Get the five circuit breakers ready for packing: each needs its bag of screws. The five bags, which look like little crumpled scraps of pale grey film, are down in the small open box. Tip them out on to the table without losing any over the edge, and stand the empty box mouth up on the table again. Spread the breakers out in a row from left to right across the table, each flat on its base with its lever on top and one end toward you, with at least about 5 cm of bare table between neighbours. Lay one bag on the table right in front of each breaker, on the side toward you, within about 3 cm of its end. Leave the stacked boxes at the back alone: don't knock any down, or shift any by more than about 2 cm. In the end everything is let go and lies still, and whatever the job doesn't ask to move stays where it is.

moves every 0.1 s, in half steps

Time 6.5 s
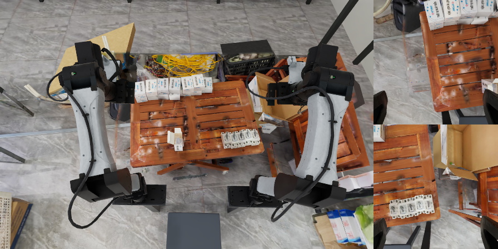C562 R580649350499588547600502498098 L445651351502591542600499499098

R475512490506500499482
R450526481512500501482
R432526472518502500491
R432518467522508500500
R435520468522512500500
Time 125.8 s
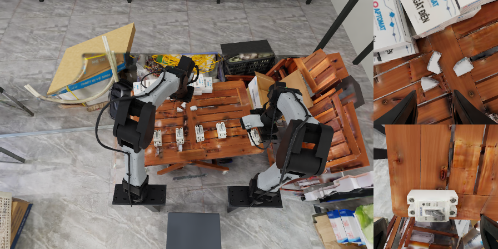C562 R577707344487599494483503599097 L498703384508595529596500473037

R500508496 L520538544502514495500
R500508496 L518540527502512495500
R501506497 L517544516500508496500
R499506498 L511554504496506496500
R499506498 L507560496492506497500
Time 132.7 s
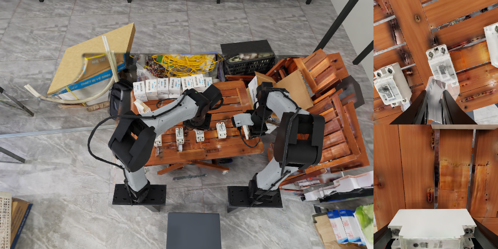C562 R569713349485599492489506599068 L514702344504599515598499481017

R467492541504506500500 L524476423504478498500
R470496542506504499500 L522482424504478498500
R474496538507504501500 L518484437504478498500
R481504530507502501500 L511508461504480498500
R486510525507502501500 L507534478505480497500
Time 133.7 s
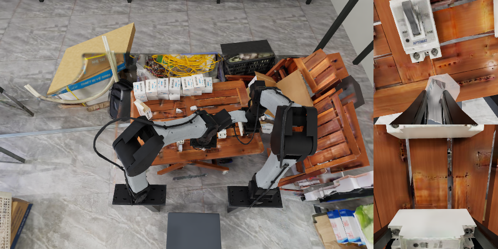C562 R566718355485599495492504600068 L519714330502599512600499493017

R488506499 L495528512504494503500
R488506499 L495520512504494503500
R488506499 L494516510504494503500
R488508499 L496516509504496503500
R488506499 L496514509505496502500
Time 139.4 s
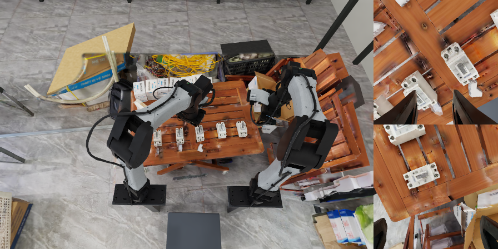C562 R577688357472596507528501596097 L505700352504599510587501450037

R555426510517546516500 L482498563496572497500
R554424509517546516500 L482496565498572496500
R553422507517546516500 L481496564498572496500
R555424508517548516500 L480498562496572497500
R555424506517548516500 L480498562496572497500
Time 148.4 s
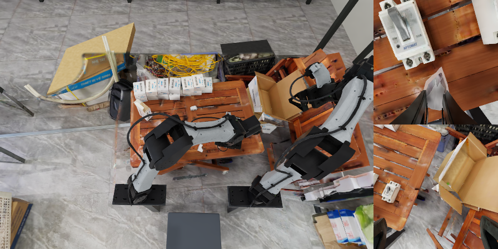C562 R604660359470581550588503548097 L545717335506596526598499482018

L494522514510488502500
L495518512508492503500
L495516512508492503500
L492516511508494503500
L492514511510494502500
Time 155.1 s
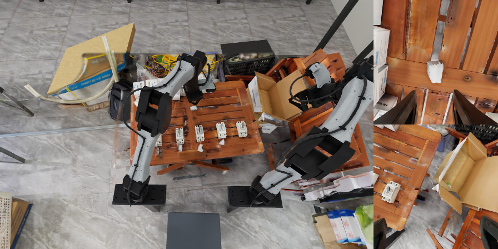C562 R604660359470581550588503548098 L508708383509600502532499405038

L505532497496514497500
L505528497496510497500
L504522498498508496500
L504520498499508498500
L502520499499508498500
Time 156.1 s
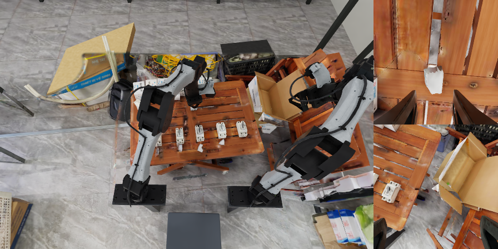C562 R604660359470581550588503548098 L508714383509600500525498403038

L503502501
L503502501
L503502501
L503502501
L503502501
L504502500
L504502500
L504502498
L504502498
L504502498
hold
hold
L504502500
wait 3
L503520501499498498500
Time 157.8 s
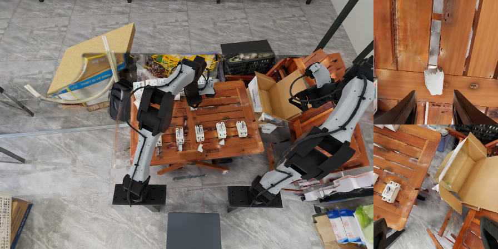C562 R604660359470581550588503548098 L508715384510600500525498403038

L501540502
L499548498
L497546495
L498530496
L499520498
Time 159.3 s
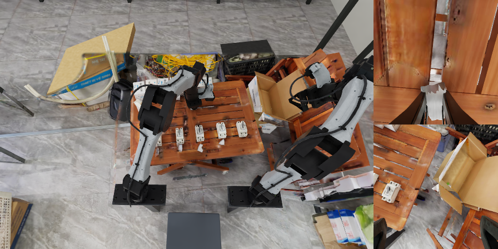C562 R604660359470581550588503548098 L508723384510599501525498403018

L499504494496498502495
L499456494497494499495
L500410496497492499505
L512374501503488496500
L529352517516482492500
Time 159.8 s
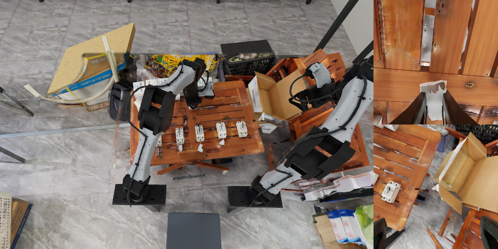C562 R604660359470581550588503548098 L507715381508600495528493404018

L545374495518474491500
L560390476520466490500
L556406474518472491500
L558424459514470493500
L554446452513464495500
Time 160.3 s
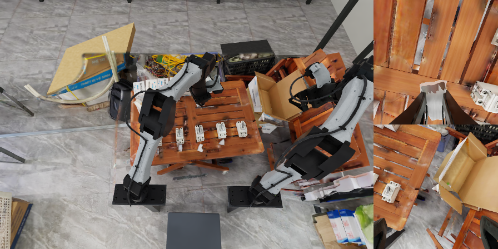C562 R604660359470581550588503548098 L517705377511599500542496409018

L556458451513460495500
L564456445515458495500
L562450446515454495500
L558448451515454495500
L559450452516454492500
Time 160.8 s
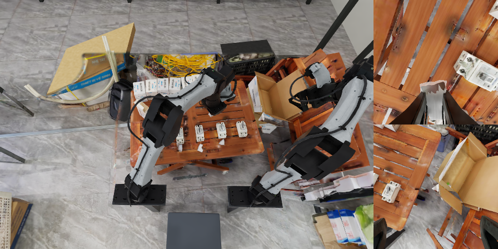C562 R604660359470581550588503548098 L531705364511599505560498420018

L561452451518452491500
L556452451516454492500
L558450451518452491500
L561450451518452491500
L558450455518452491500
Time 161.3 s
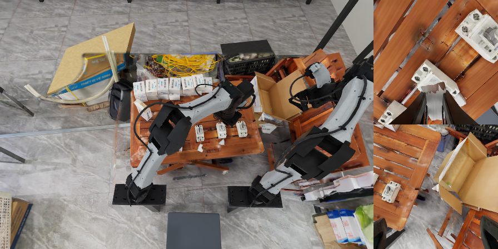C562 R604660359470581550588503548098 L544706352509599511577500436018

L561450456520452490500
L567450459519450488500
L564456463517452489500
L565472460516452492500
L564486459515450495500
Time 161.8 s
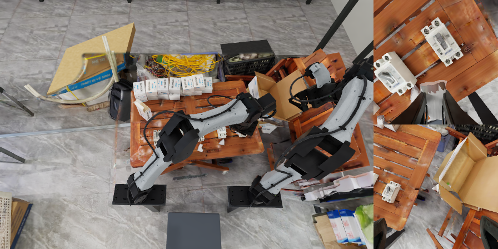C562 R604660359470581550588503548098 L558702341509598519590501456018

L560488463515454495500
L552508478516456492500
L544528494517456489500
L524546512516462492500
L514550518515470495500
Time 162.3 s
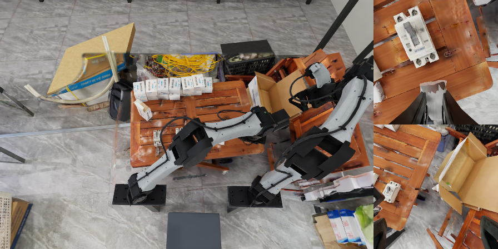C562 R604660359470581550588503548098 L567711337507597525598499478018

L497546517511478499500
L494540514510484502500
L494530514508488503500
L495524512508492503500
L496520511510494502500
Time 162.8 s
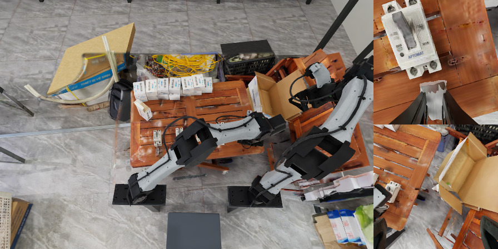C562 R604660359470581550588503548098 L568719338506596526599498484018

L496516509508494503500
L495514507508494503500
L496514509508494503500
L496514509508494503500
L496514509508494503500
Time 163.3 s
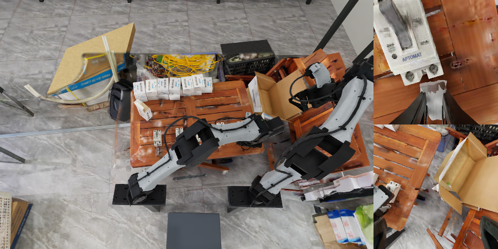C562 R604660359470581550588503548098 L568723338506596526599498485018

L496508509508496503500
L496502509508496503500
L496500509508496503500
L496500509508496503500
L496500509508496503500
L496500509508496503500
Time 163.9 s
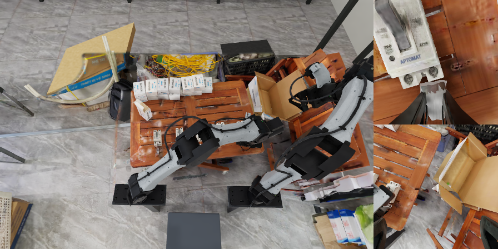C562 R604660359470581550588503548098 L568723339506596527599498485018

L495500507508496503500
L496500504505498502500
L496502502
L496502500
L496502500
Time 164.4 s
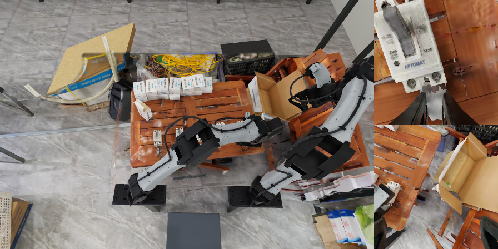C562 R604660359470581550588503548098 L568723340505595530599499486018

L496500500
hold
hold
L499496498501500502515
L499496498501500502515
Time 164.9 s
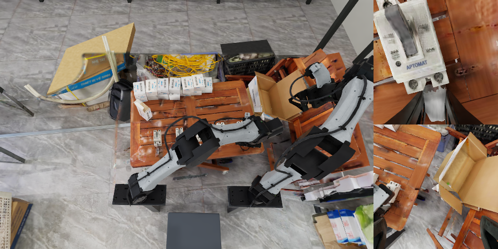C562 R604660359470581550588503548098 L567724340505595530599500487027

L499498498501500502510
hold
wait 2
L502484499
L503470501
L508448503
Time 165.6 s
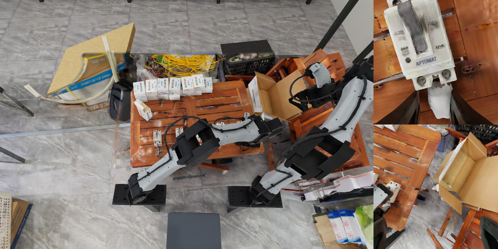C562 R604660359470581550588503548098 L565723340501596529599503487032

L516426505503500492500
L508394503504500489500
L496370497504500489500
L479346497509498487540
L493358504512498478540
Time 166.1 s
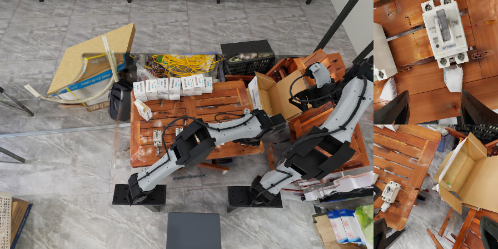C562 R604660359470581550588503548098 L561712338496596528599508487062

L480348505517496476540
L447356502518494482527
L416358498519492488515
L405356499521492487500
L401356503522490486500
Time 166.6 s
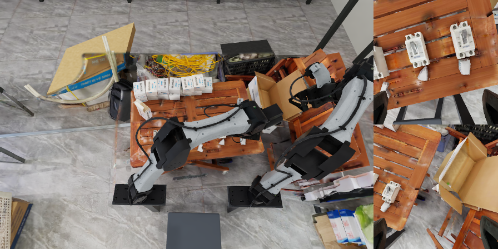C562 R604660359470581550588503548098 L551692337500594535599504489097

L395362506523490488500
L394368507522490491500
L393370505522490491500
L393372505522490491500
L392374503522490491500
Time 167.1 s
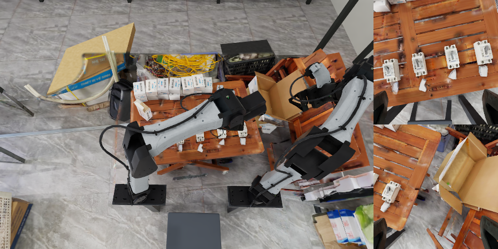C562 R604660359470581550588503548098 L529668338499588547600503496097

L392376503522490491500
L428408503518494491500
L462434506514498488500
L486456503511500490500
L489464501507502492500
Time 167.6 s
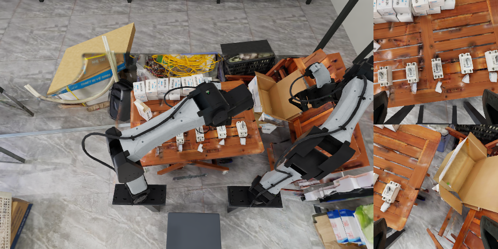C562 R604660359470581550588503548098 L519659338497585552600503500097

L489464501507502492500
L489464501507502492500
L489464501506502490500
L491466500506502490500
L491466500506502490500
L491466500506502490500
L491466500506502490500
L491466500506502490500
L491468500504502491500
L494474501505500493500
L498486501
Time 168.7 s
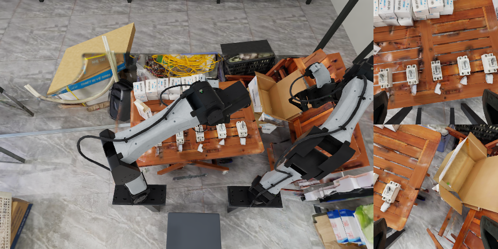C562 R604660359470581550588503548098 L518655338500584554600500500097

L500494500
L500496500
L502496499
L502496499
L502496499
L502496499
L502496499
L502496499
L502496499
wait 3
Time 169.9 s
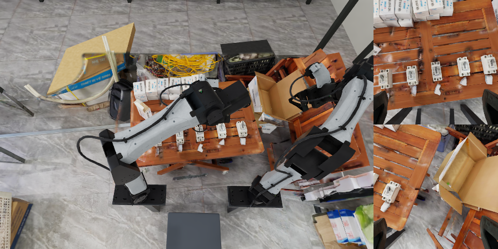C562 R604660359470581550588503548098 L518654338500584555600499500097

hold
hold
hold
hold
hold
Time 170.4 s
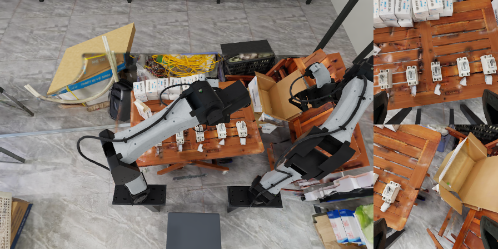C562 R604660359470581550588503548098 L518654338500584555600499500097

hold
hold
hold
hold
hold
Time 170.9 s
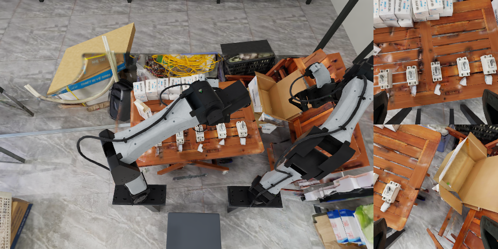C562 R604660359470581550588503548098 L518654338500584555600499500097

done
